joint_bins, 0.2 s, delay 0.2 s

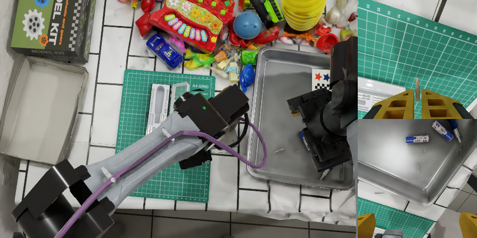R joints -2 94 86 -83 0 62, 286 -237 179, -1 0 -100, -90 -44 1, 78. L joints -45 115 85 -64 -2 25, 256 -17 58, -3 7 -100, -94 -34 0, 2. Camera 143 -13 849, 21 2 -98, 10 -99 0

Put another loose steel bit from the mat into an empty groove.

128 128 128 128 128 128 214 135 131 135 119 130 108 0
